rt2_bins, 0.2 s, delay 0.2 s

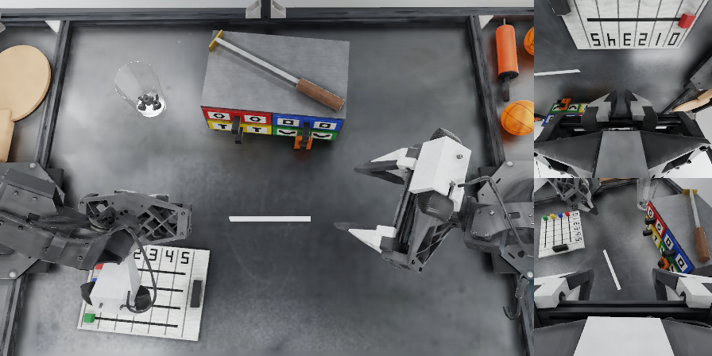R 0 -112 174, 29 76 -59, 93 -37 -1, 76. L 13 182 73, 42 -5 -91, 10 99 -1, 15. Camera -127 -1 688, 29 1 -96, 0 -100 -1

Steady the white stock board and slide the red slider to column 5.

0 113 144 117 129 129 133 16 115 147 128 129 132 127 226
